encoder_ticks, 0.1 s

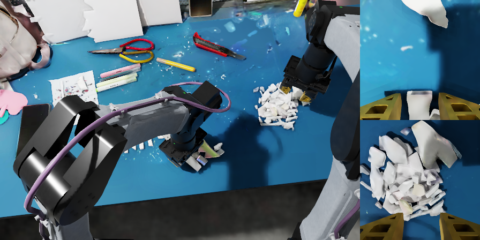R joints -6 118 94 -67 0 24, 389 -272 79, -1 1 -100, -50 -87 0, 29. L joints -41 111 67 -47 0 -89, 250 15 12, -1 1 -100, 75 -66 -1, 30. Camera 0 -5 719, 44 4 -90, 2 -100 -3
1979,3392,3121,1291,2045,2319,29,1583,3310,2815,1509,2046,1033,30

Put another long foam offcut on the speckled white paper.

1979,3392,3121,1291,2045,2319,29,1582,3313,2816,1510,2047,1033,22
